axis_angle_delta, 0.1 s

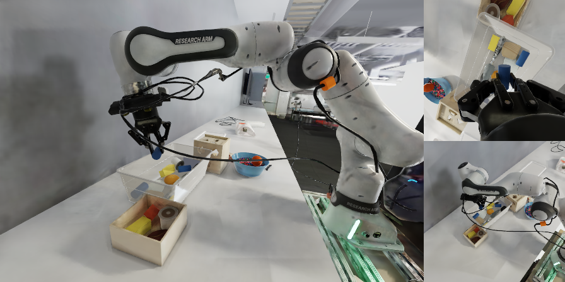R 666 153 159, -24 -9 -97, 89 37 -25, 28. Camera 358 622 366, 24 -93 -28, -96 -27 8

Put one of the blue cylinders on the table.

position: -3.8 -1.8 0.1; rotation: 0.30 -0.95 -0.02 0.4; gripper: 0.0
